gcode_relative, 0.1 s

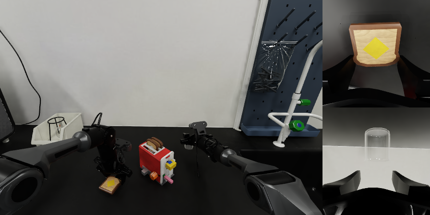R 688 -170 85, 93 25 -26, -26 97 0, 64. L 449 165 39, 18 -9 -98, 42 91 0, 67. Camera -1 -16 531, 92 0 -39, 0 -100 0

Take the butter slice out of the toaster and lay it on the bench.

T1 G91 G1 X0.0 Y0.0 Z0.0 A0.0 B0.0 C0.0 S63.7
T2 G91 G1 X-0.1 Y-0.3 Z-3.3 A0.0 B-0.2 C-0.2 S26.7
